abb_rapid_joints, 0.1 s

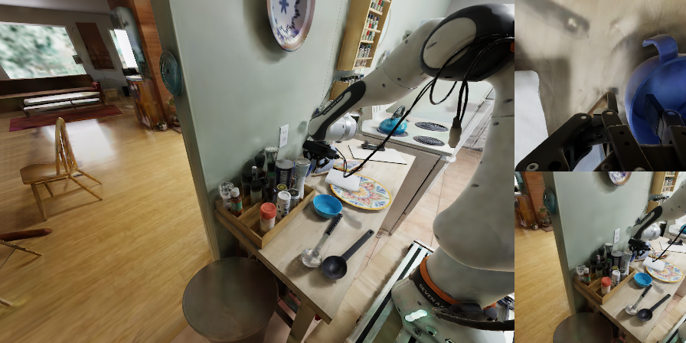R joints -29 21 8 -122 6 149 42, 566 -204 55, 12 5 -99, 93 34 13, 32. Camera 107 482 568, 67 -48 -57, -59 -81 0
MoveAbsJ [-28.7,20.9,7.9,-122.0,6.4,149.3,42.3], vmax, fine, tool0;
g_MoveTo 32.1;

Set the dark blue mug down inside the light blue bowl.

MoveAbsJ [-28.4,22.4,7.6,-120.9,6.1,149.7,42.8], vmax, fine, tool0;
g_MoveTo 32.0;
